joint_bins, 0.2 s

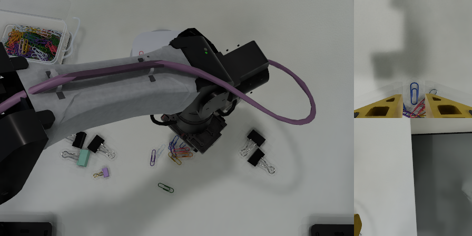R joints -13 77 97 -83 -6 -12, 277 -359 314, 46 -1 -89, 1 -100 1, 94. L joints -60 118 83 -56 0 -16, 187 -18 32, -1 1 -100, -70 -72 0, 18. Camera -3 -3 695, 31 2 -95, 1 -100 -1

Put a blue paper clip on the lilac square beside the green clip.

128 128 128 128 128 128 255 129 129 129 128 128 129 46
